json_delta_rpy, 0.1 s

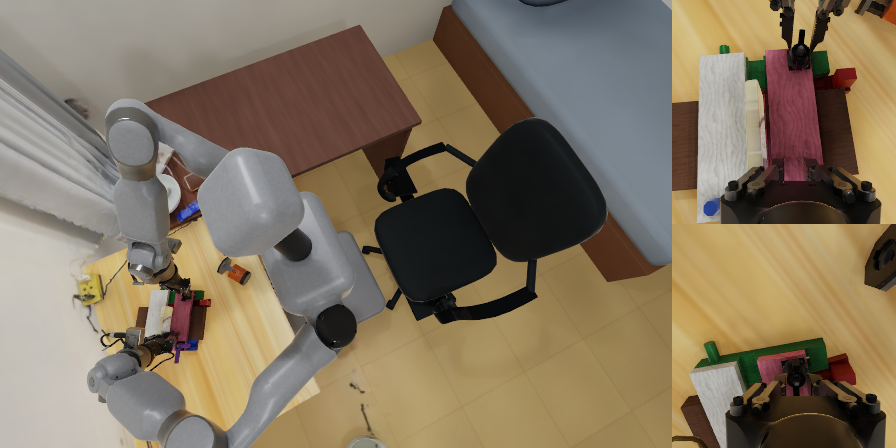R 413 -116 43, 17 21 -96, -81 58 -2, 21. L 486 -9 31, -16 -27 -95, -86 50 0, 19. Camera -7 210 1188, -13 -28 -95, -90 43 0

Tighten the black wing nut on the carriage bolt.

{"right": {"position": {"x": 0.3, "y": -0.2, "z": 0.7}, "rotation": {"roll": 0.0, "pitch": 0.0, "yaw": 7.5}, "grip": 0.00}, "left": {"position": {"x": 0.0, "y": -0.2, "z": 0.6}, "grip": 0.23}}
